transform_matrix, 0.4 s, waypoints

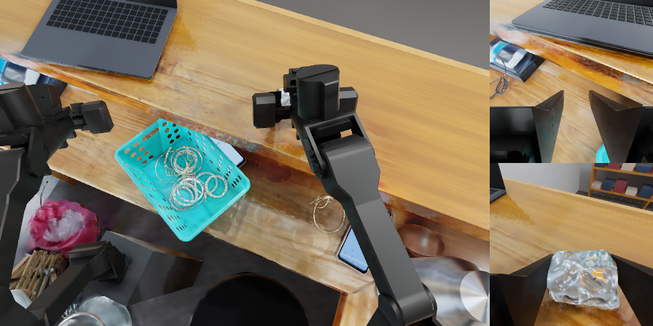R 465 35 276, 74 38 -56, 45 -89 0, 64. L 283 473 221, 69 39 -61, 50 -87 2, 31. Camera 115 3 779, 32 13 -94, 38 -93 0
right matrix: 0.501 0.453 0.738 0.465 0.250 -0.892 0.377 0.035 0.828 -0.005 -0.560 0.276; gripper: 0.064
left matrix: 0.521 0.500 0.692 0.283 0.317 -0.866 0.388 0.473 0.793 0.017 -0.609 0.221; gripper: 0.031

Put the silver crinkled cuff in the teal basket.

right matrix: 0.420 0.632 0.652 0.385 0.366 -0.775 0.515 0.110 0.830 0.022 -0.557 0.282; gripper: 0.023
left matrix: 0.521 0.501 0.691 0.283 0.317 -0.865 0.388 0.473 0.793 0.017 -0.609 0.221; gripper: 0.032
